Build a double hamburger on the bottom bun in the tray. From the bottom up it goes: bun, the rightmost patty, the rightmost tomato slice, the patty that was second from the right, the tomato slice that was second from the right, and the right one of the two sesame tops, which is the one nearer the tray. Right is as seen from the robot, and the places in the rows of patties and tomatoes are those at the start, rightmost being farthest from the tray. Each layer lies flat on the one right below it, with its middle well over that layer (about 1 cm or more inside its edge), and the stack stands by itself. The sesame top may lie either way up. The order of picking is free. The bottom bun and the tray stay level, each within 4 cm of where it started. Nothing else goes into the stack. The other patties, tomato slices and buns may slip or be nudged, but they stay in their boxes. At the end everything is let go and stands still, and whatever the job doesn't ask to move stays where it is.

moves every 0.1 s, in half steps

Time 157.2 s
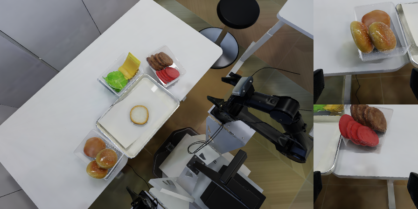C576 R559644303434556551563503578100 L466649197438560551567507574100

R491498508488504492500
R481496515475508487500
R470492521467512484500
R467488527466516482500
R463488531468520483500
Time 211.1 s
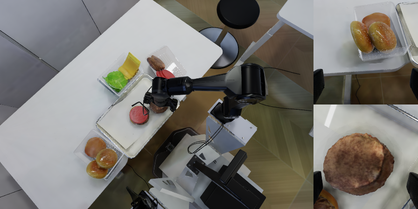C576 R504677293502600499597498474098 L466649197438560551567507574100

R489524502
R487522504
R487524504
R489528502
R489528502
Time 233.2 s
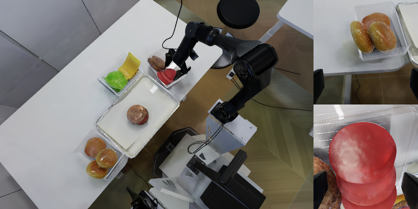C576 R517673334468589468543484411086 L466649197438560551567508574100

R498480518507530475500
R496484517507528478500
R498490515505526479500
R495492512504520483500
R492488509503512492500
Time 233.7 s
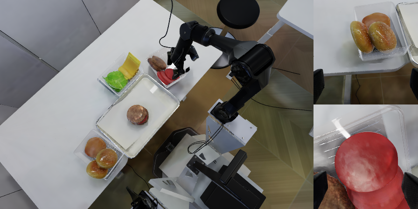C576 R518674336479595475522480405086 L466649197438560551567508574100

R490484507
R490482504
R490480504
R490480504
R490480504
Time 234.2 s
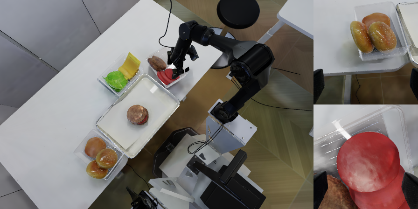C576 R518673336480595476520480404086 L466649197438560551567508574100

R491484502
R496488501
R497492500
R499494499
R500496497
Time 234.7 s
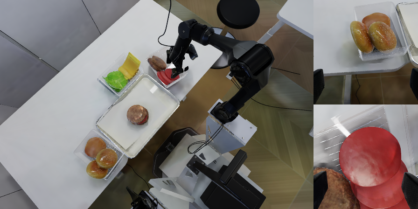C576 R517672337479595477521481404086 L466649197438560551567508574100

R501496499
R501496499
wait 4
R506510495496500496500
R509520492493502493500
R512526489491504490500
R515532487489506488500
R515532487489504488500
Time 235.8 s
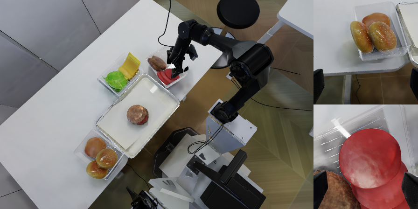C576 R517673337480595476518480404086 L466649197438560551567508574100

R511534485489502488500
R508534485491500490500
R508528485491500492500
R506528486491498492500
R506532486491498492500
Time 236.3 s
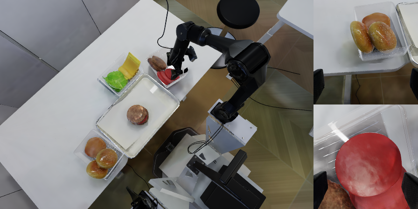C576 R517676336483595474517477404086 L466649197438560551567508574100

R505528488492498494500
R506522489493500495500
R505518490495500494500
R506518492495500494500
R506518492495500497500
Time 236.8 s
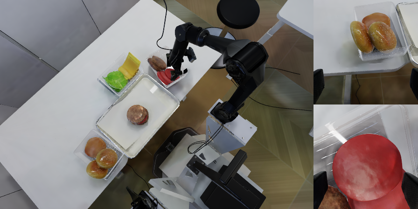C576 R517677335484595472517475405086 L466649197438560551567508574100

R506516492495500497500
R505514493
R504508496
R501504499
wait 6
R499502499
R497504500
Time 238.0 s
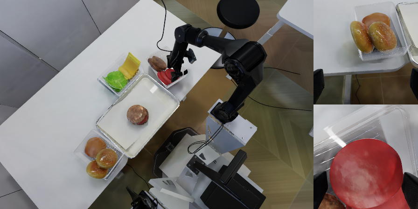C576 R518679334486594470517473405086 L466649197438560551567508574100

R497504500
R497502503
R497502503501500501495
R497502503501500501495
R497500503501500501495
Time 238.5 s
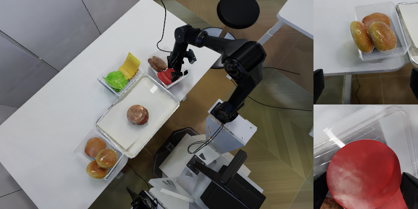C576 R518680334487594470517472405082 L466649197438560551567508574100

R496500504503500500495
R496500504503500500495
R496500504501500501495
R496498504501500501507
R496500504
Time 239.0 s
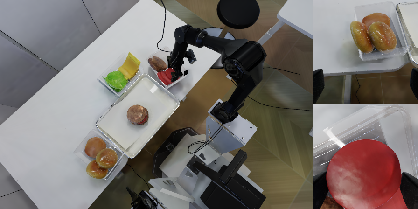C576 R518680334487594470517472405082 L466649197438560551567508574100

R496500504
R497500503
R497500503
R497500503
R497500503
R497500503
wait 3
R500486503504502502500
R503472503505502503500
R501430504518504511500
R501390504529506520500
R493380495533494522500
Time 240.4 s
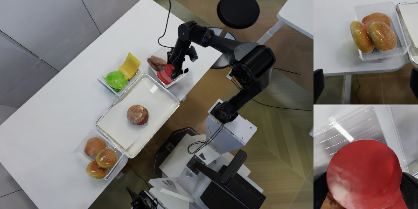C576 R517670335479596480517483403082 L466649197438560551567508574100

R487392485533484519500
R479428470526470511500
R475452460521462505500
R474470453520456501500
R474476450518454500500
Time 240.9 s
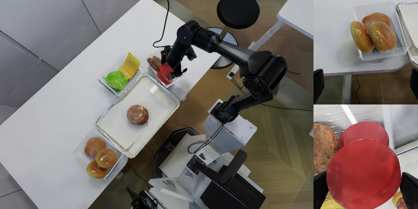C576 R510659328475596489539499408082 L466649197438560551567508574100

R473478449518454500500
R473478449517454501500
R473478452517454501500
R473480452517454501500
R474484453517454501500
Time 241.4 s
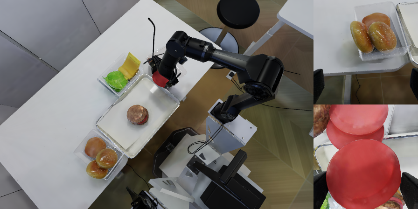C576 R502657316477597490567509426082 L466649197438560551567508574100

R476488455516454499500
R477490459517454498500
R478492461517456498500
R479494462517456498500
R479494465517456498500
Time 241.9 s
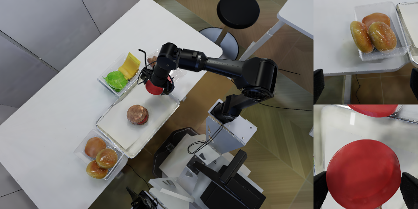C576 R495656306479598493587515452082 L466649197438560551567508574100

R481496466519454497500
R480496469519454497500
R482498471520454498500
R483498472520456498500
R483498472520456498500
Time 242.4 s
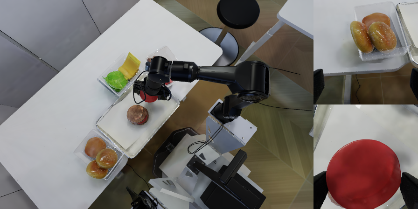C576 R490657298481598497597518484082 L466649197438560551567508574100

R482498473520456495500
R482500473520454495500
R483502475520454495500
R484502476521456497500
R483500478521456497500
